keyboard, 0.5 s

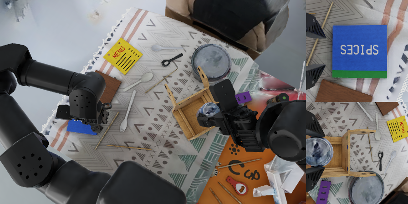R 193 781 139, -16 94 31, 88 0 47, 64. L -218 983 139, 0 100 0, 14 1 99, 55. Camera 1035, 0 98 21, 100 0 0

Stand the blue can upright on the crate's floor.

R> f91 w1 x41
